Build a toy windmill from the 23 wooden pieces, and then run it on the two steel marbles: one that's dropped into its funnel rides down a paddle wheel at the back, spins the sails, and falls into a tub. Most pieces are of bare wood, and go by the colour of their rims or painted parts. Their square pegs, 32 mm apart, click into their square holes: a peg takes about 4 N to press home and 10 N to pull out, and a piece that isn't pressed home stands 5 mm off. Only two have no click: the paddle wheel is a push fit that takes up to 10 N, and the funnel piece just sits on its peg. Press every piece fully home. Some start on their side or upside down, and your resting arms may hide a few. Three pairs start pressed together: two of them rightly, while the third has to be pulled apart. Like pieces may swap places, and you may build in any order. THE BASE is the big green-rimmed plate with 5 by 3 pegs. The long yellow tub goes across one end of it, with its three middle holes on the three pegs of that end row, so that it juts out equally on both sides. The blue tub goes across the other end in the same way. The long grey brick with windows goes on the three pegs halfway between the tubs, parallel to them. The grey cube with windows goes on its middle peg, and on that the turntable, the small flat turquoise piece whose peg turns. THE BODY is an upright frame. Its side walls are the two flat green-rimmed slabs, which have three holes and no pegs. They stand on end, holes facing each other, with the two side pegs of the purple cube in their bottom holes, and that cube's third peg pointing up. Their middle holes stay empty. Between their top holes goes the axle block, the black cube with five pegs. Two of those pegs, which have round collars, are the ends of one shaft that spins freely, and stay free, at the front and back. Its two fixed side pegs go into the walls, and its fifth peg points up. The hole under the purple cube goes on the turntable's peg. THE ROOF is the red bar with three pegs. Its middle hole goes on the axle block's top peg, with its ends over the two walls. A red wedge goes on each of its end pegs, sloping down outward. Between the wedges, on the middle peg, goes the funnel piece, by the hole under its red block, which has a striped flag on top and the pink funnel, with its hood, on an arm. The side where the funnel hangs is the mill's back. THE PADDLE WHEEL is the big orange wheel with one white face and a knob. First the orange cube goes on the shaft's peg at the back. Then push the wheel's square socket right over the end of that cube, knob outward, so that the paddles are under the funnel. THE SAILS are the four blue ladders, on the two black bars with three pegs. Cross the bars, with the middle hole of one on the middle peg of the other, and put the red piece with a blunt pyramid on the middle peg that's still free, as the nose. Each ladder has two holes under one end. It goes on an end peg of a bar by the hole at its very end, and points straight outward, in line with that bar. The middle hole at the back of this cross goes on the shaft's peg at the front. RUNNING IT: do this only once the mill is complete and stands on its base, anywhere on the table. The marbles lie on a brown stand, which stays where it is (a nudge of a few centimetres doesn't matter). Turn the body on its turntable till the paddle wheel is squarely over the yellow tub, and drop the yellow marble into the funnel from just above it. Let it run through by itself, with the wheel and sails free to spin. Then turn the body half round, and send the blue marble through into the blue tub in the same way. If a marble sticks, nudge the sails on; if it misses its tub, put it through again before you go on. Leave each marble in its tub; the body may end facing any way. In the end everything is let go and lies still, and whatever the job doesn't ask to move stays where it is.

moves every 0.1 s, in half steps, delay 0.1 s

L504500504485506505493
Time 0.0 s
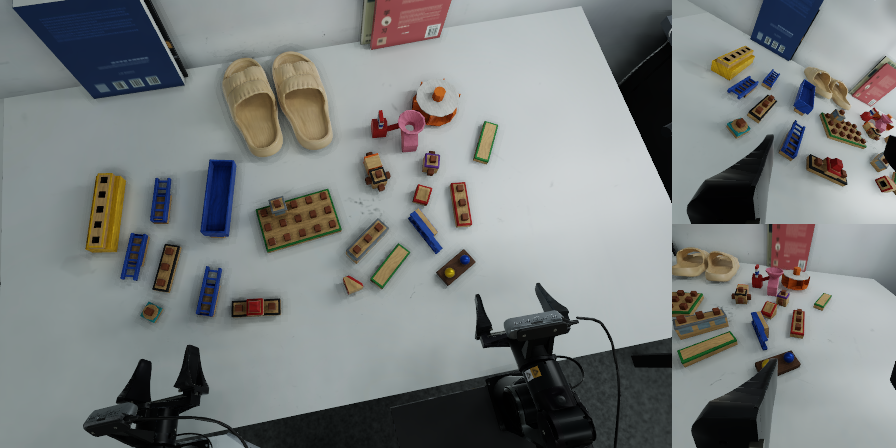C573 R574703279489537592598490516100 L431696256496528596587454518100

L510500507471510511493
L512498514461516513490
L515496516458518516493
L513500521457520514490
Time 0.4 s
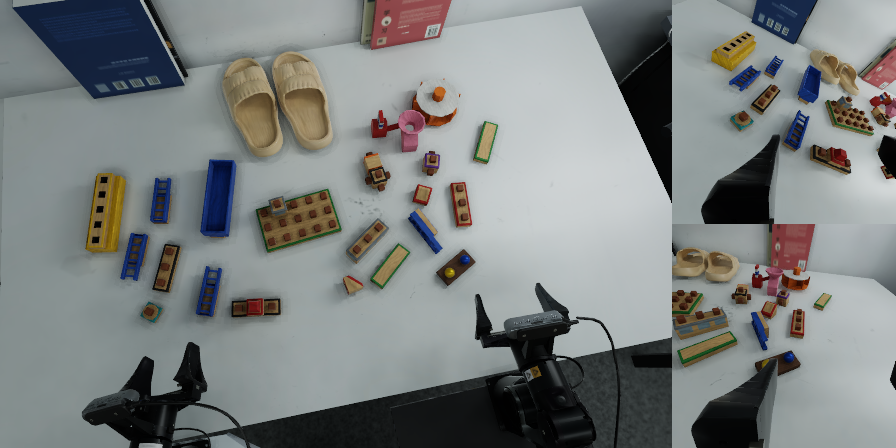C573 R574703279489537592598490516100 L433696257498543590589460520088

L511504521455520516493
L511508524455520516490
L511512527455522516493
L509516528457522514490
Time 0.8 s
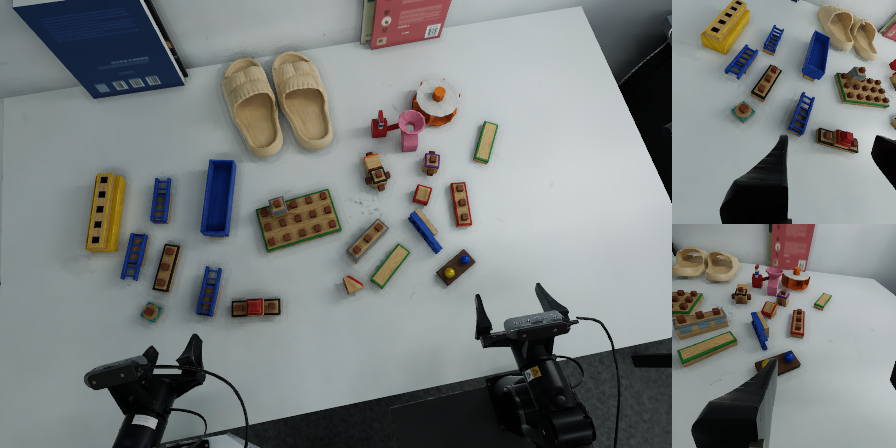C573 R574703279489537592598490516100 L434697260503564577594473519075

L508518529457522514493
L508522532457524514491
L508524532457524514493
L507530534457524514490
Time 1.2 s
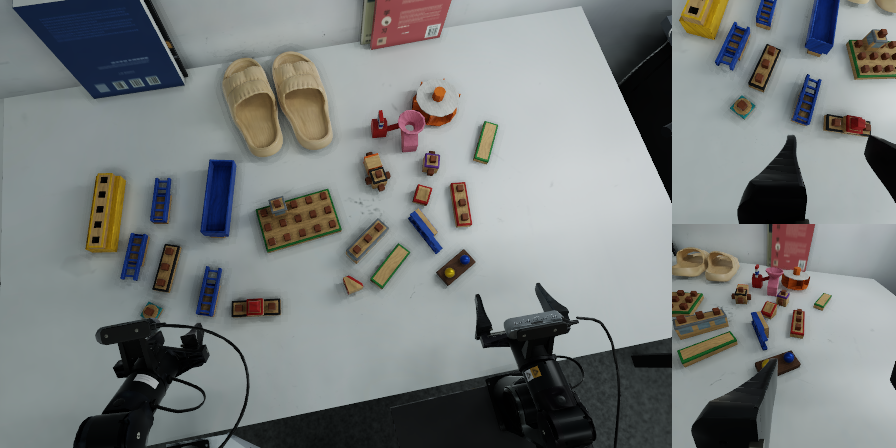C573 R574703279489537592598490516100 L435701265505581558598484514063

L507534534458524513493
L505538532458524513500
L507542531458524513500
L507546528459524511500
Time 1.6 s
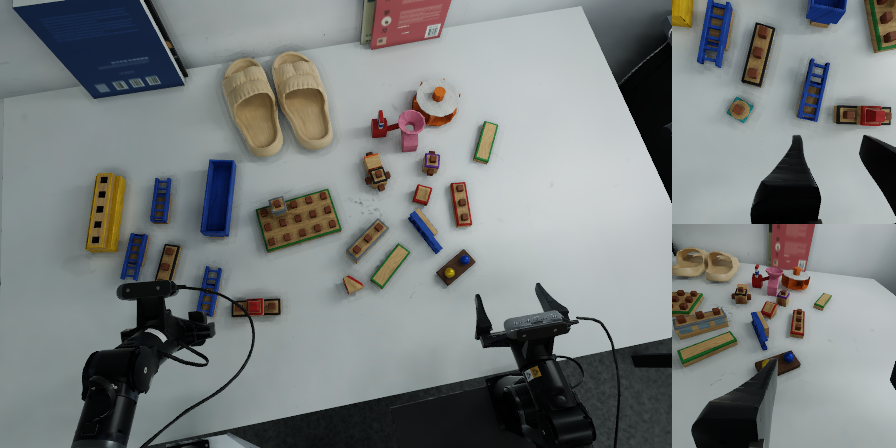C573 R574703279489537592598490516100 L436707270505594535600493504055

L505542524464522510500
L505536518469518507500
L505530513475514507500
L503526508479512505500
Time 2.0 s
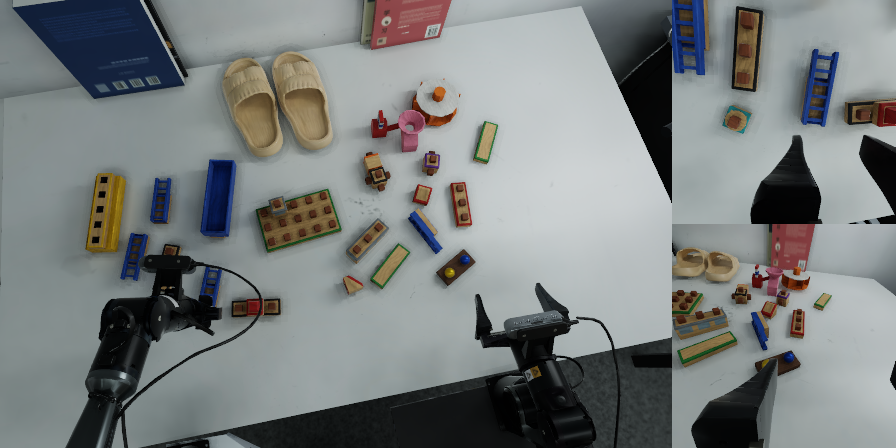C573 R574703279489537592598490516100 L436714274503599516600498495055

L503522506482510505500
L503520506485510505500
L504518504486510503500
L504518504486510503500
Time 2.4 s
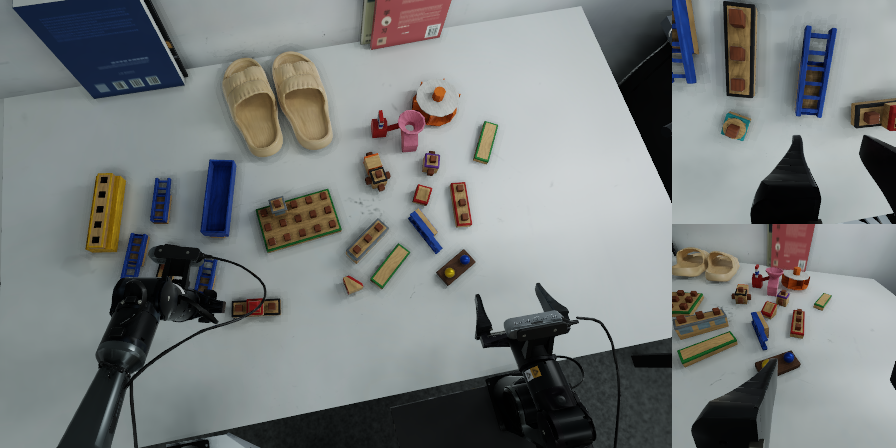C573 R574703279489537592598490516100 L436717276501600507600499490055

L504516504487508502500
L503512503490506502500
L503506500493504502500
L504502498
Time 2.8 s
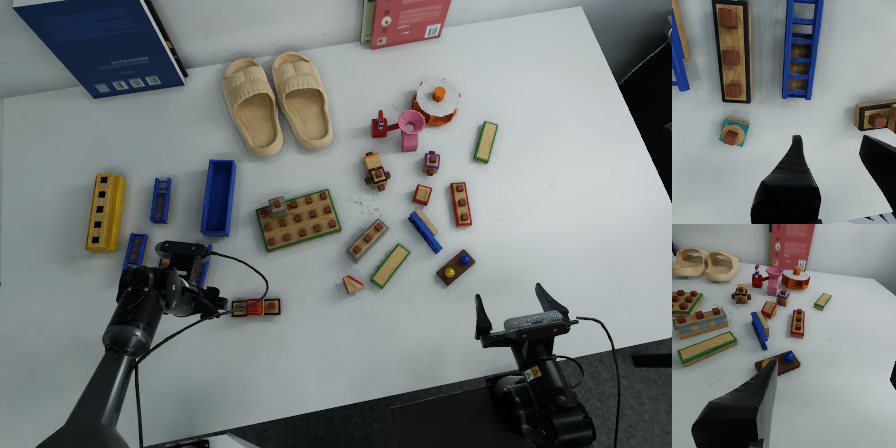C573 R574703279489537592598490516100 L436719277501600502599500488055

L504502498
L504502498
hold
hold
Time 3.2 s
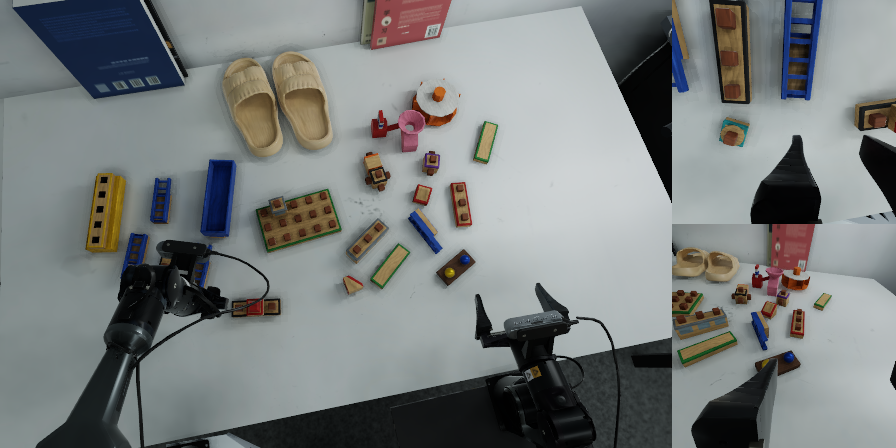C573 R574703279489537592598490516100 L437719277500600502599500487055

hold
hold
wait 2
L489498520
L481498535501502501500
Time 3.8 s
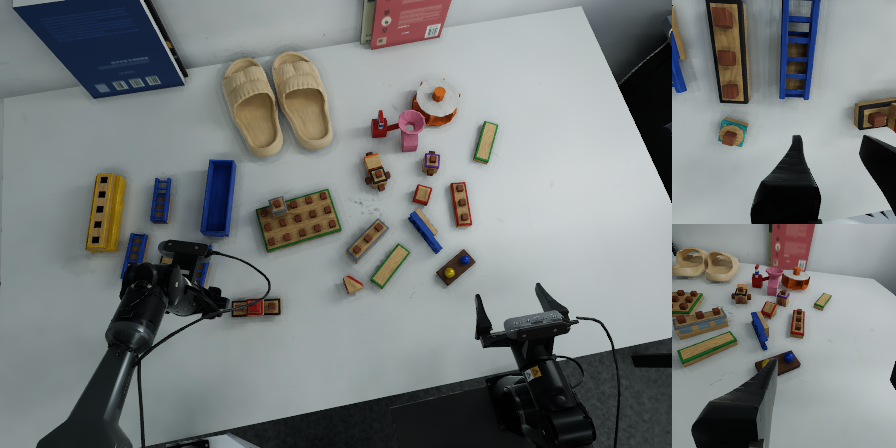C573 R574703279489537592598490516100 L437719277500600500599500486055

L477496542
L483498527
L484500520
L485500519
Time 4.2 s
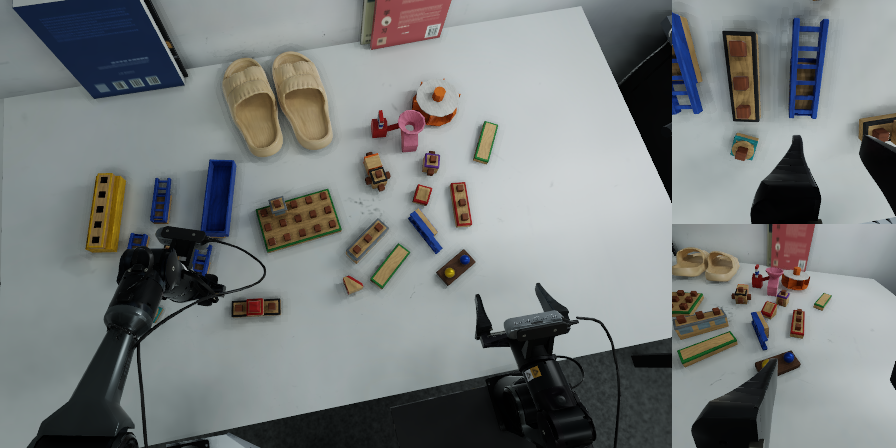C573 R574703279489537592598490516100 L435719283500600501599500485055

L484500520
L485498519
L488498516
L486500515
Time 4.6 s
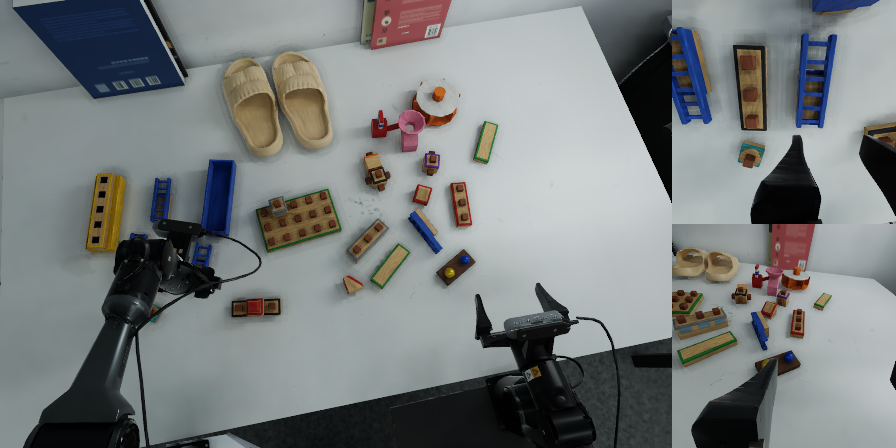C573 R574703279489537592598490516100 L433719286500600501599501484055

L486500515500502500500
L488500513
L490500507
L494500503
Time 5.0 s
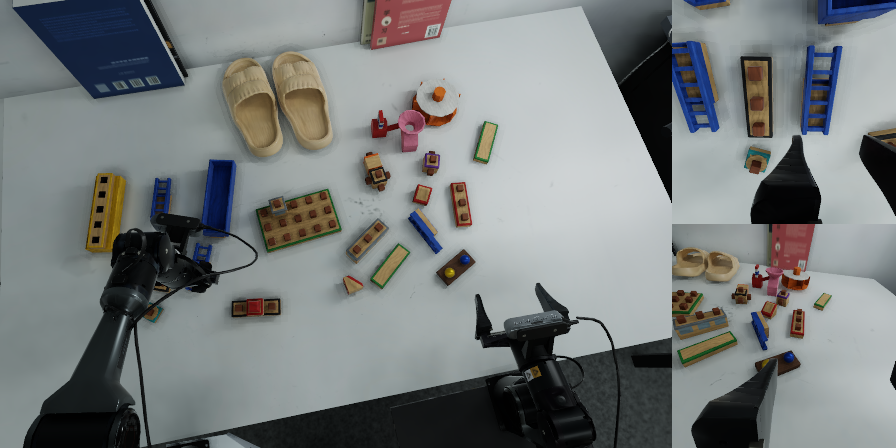C573 R574703279489537592598490516100 L432719288500600501599501483055

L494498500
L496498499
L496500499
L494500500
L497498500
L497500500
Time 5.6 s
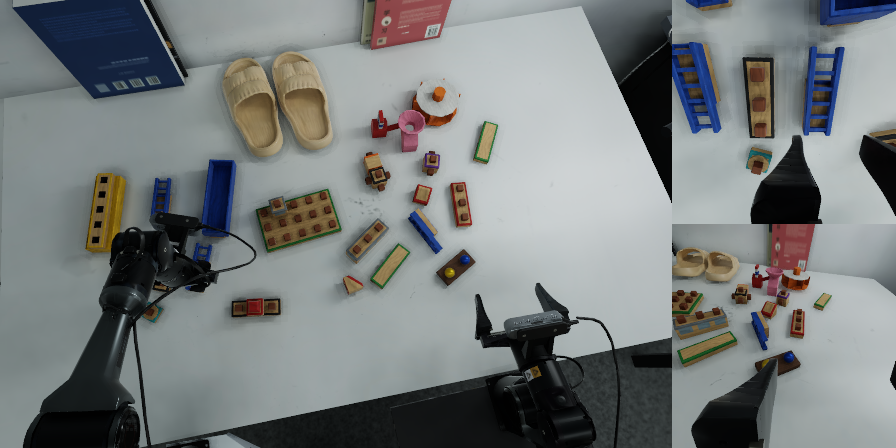C573 R574703279489537592598490516100 L431719288500600501599501483055

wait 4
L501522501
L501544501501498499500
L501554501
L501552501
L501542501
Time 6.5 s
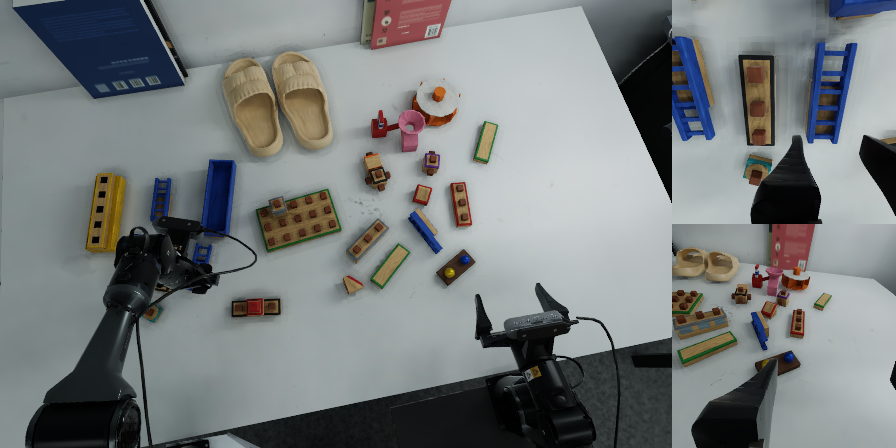C573 R574703279489537592598490516100 L431724288500600500599500484055

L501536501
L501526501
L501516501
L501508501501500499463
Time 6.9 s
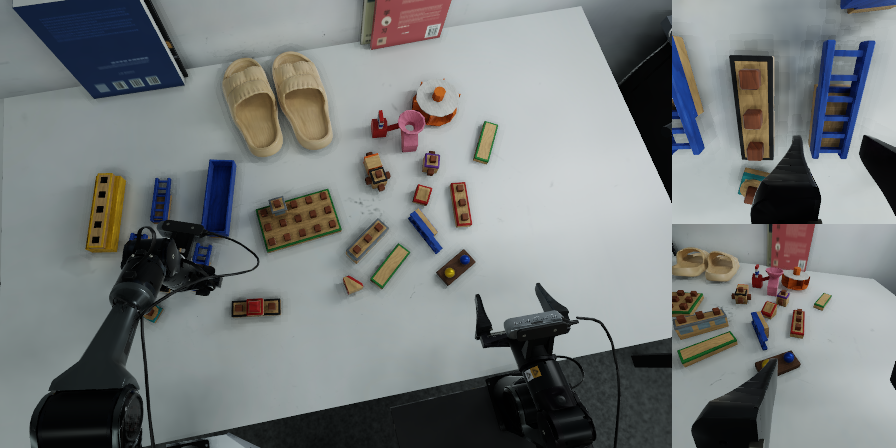C573 R574703279489537592598490516100 L431730288499600500599501484055

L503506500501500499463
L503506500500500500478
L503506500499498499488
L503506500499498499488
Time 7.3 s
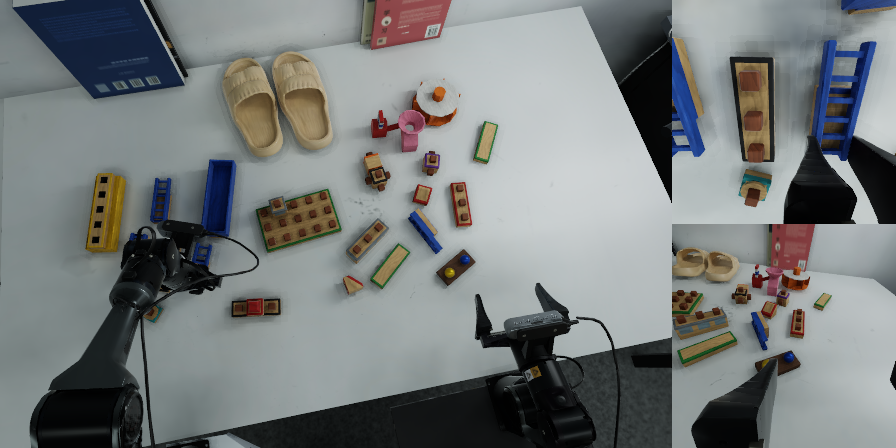C573 R574703279489537592598490516100 L431730288499600501599501483030

L501506499500500500488
L501486499
L501468499
L501452499
L500438500
L499448501
L500464500
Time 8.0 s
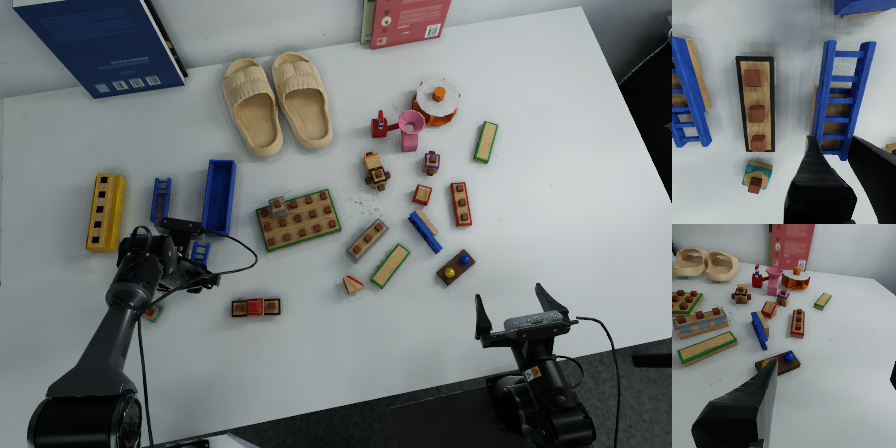C573 R574703279489537592598490516100 L431726288500600500599500483030

L500478500
L500480500
L501480501
L500480503
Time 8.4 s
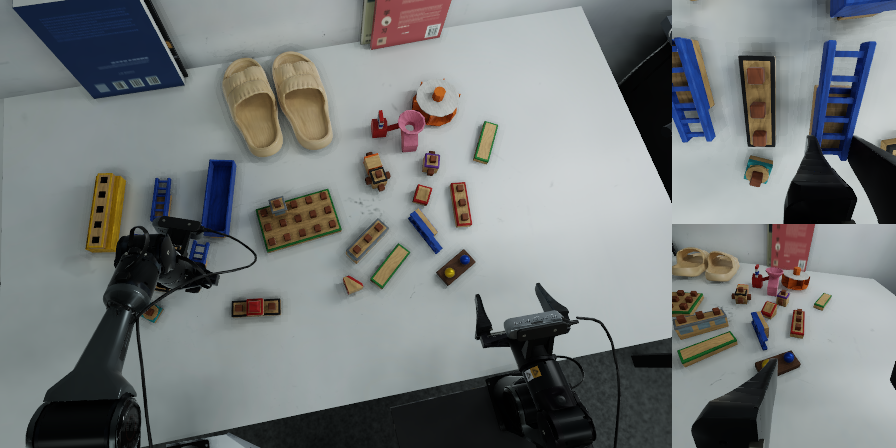C573 R574703279489537592598490516100 L431724288500600500599500483030

L500484503
L499490501
L500496500
hold
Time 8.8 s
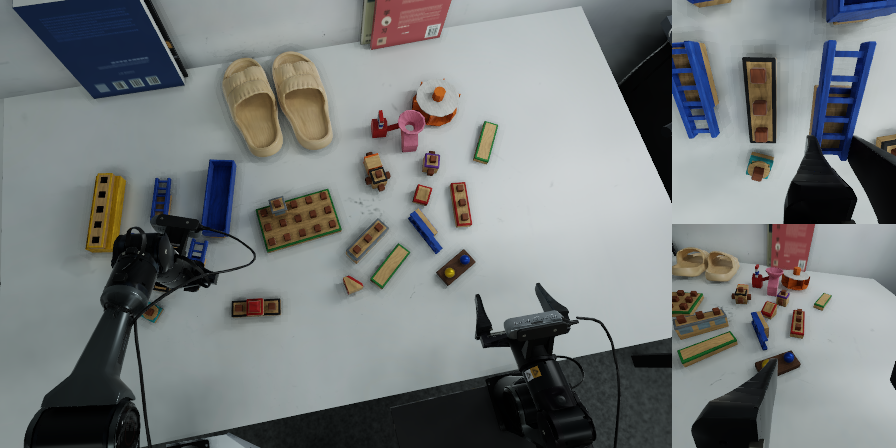C573 R574703279489537592598490516100 L431722288500600501599501483030

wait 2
L525496485500512500490
L551492469499524499490
L555494464499528499490
L555494464499536499490
